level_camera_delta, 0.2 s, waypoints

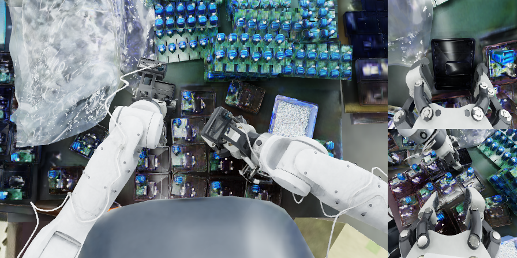R 39 880 167, -70 57 42, 52 0 86, 49. L -96 993 267, 10 87 49, 98 0 -21, 80. Camera 1010, 0 98 18, 100 0 0

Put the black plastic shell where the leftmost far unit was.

R500500500500500500501 L501500499500500499512
